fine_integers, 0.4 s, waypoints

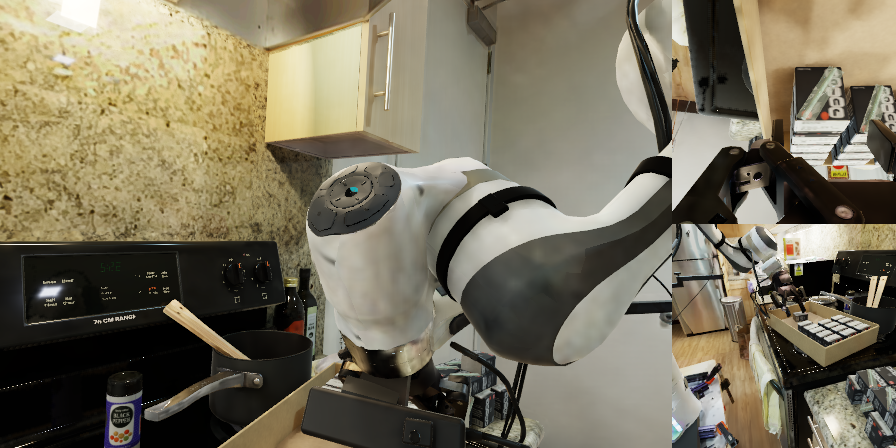R 468 42 95, 5 -68 -73, 100 7 0, 64. Camera 330 532 325, 46 -89 0, -89 -46 5
46760,4229,9535,17092,18393,-6785,6402

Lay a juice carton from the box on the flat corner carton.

47514,616,5026,16739,18097,-6963,6337
